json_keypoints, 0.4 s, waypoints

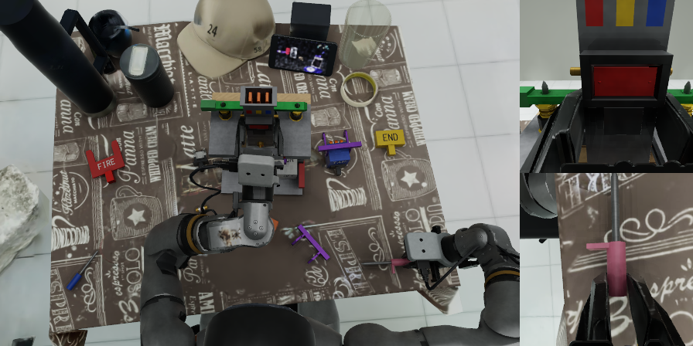R 155 -282 37, -15 47 -87, 99 2 -16, 14. L 358 15 286, 99 -2 15, -2 -100 1, 44. Camera 103 1 873, 27 2 -96, 1 -100 -2
{"right": {"points": [173.4, -338.4, 140.6, 138.2, -281.9, 39.3, 171.6, -281.1, 33.8]}, "left": {"points": [239.8, 17.3, 268.8, 357.9, -16.7, 286.7, 359.0, 47.4, 286.3]}}

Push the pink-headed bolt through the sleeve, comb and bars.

{"right": {"points": [173.5, -338.5, 140.5, 145.1, -281.9, 38.0, 164.8, -281.5, 34.8]}, "left": {"points": [241.3, 17.4, 260.0, 360.3, 5.1, 273.6, 360.6, 25.1, 273.8]}}
